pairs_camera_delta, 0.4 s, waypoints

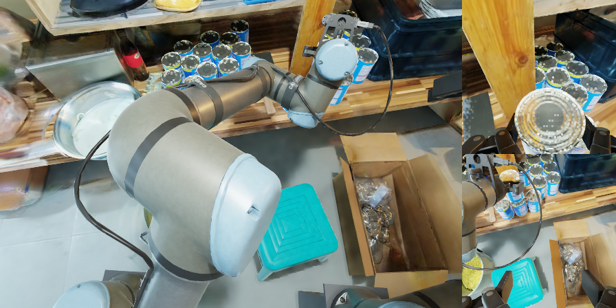R 386 -96 420, 6 0 100, 100 5 -6, 87. L 297 -309 756, 29 -41 86, 95 25 -20, 74. Camera 763, -4 -45 -89

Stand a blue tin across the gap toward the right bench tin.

R: grip=+1 | L: position x=+44 y=+0 z=-4 rotation rx=+4.4 ry=+6.3 rz=+12.1 grip=-22
